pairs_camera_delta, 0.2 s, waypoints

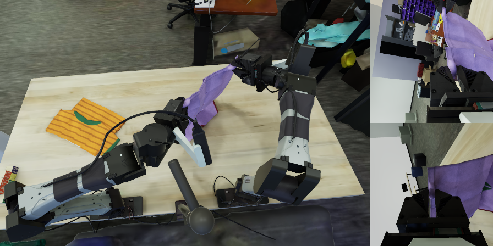R 171 -198 701, -63 -42 66, 26 68 68, 11. L 0 -58 618, 43 -72 55, 23 67 70, 12. Camera 851, -1 -48 -87

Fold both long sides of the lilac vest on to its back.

R: position x=-1 y=+7 z=-2 rotation rx=-0.6 ry=-1.2 rz=+0.3 grip=-11 | L: position x=-1 y=+6 z=+0 rotation rx=+0.0 ry=+0.7 rz=+0.8 grip=-12
